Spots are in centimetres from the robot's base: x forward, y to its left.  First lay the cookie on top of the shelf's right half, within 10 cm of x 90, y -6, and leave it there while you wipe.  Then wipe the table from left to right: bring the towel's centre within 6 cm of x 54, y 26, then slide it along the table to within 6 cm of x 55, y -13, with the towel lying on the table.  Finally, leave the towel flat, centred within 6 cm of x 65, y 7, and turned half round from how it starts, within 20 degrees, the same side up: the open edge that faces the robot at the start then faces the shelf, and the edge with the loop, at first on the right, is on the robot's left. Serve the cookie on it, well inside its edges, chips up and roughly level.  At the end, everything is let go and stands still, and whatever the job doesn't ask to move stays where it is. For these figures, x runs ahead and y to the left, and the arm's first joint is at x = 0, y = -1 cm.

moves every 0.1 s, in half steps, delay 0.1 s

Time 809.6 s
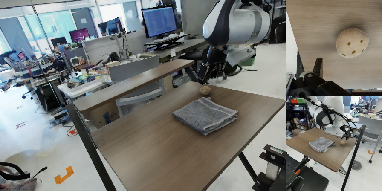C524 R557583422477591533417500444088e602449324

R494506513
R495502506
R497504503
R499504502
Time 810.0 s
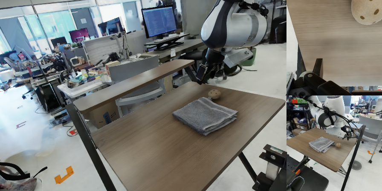C524 R556584424477591535417500444088e602451325

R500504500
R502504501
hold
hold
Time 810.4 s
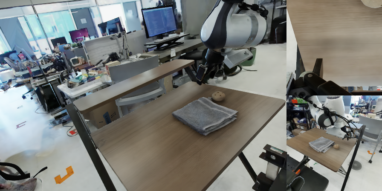C524 R556584424476591535417500444088e602452325

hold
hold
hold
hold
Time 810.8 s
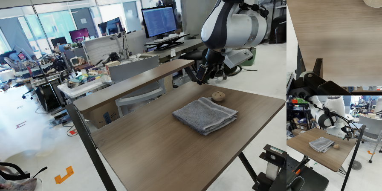C524 R556584425476590535418500443088e603452326

hold
R507500483500472500500
R513500467500444500500
R527500452497420500500
R542500441496410499500
R542498433496404499500
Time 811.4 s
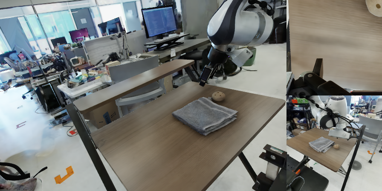C524 R556584422467590528437501422088e614452328

R535498427497400500500
R525502423497398500500
R519504421497398500500
R515506431497408500500
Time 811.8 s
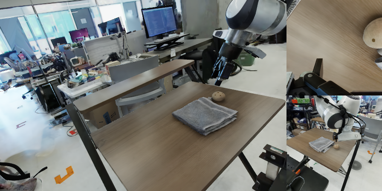C524 R563583413458590508483501401088e633453329

R512506441497418500500
R505508461497446500500
R500508476497470500500
R496508483496486499500
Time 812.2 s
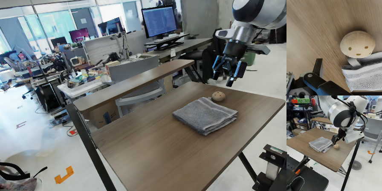C524 R566583406458590493521502402088e640455329

R496508486496492499500
R498506487494496498500
R501506487494496498500
R499504492
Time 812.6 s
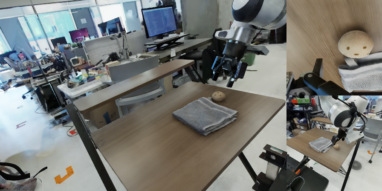C524 R565584405458590490525501403088e640455329

R500504494
R497502497
hold
hold
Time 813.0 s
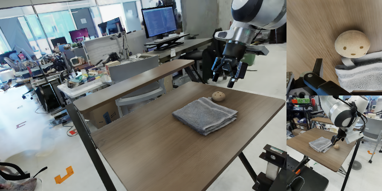C524 R565584404458590489526500403088e640456329

hold
R504502501
R506502500
R504502501
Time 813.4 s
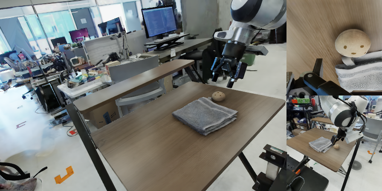C524 R565584404459590488526500403088e640456329

hold
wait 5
R497516497
R493534496
R487554497
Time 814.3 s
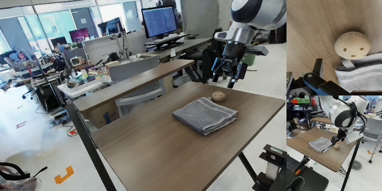C524 R566585404459591488526499403088e639456330

R480568498
R480564504
R481556507
R486536509
